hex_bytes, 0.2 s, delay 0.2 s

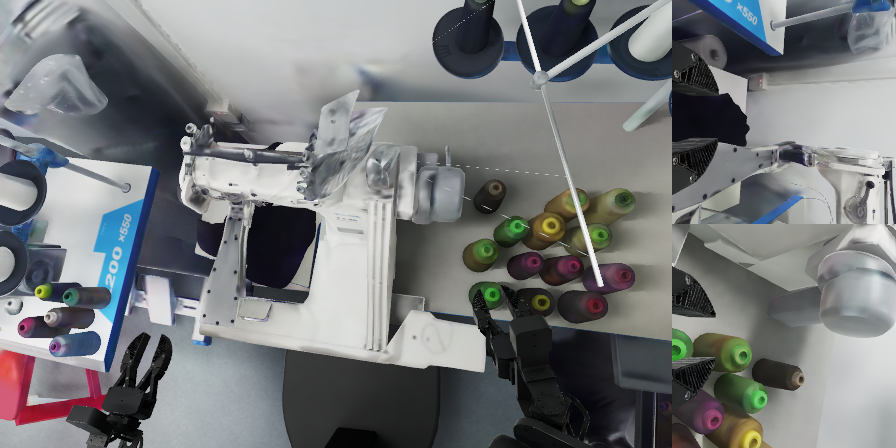R 146 844 26, -14 68 72, 98 0 19, 36. L -558 877 -64, 7 40 91, 100 -2 -7, 39. Camera 1051, -17 97 20, 98 17 0

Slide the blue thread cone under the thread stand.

6C082282A7D676D833AB56B85EF7C187E7887B1A1B
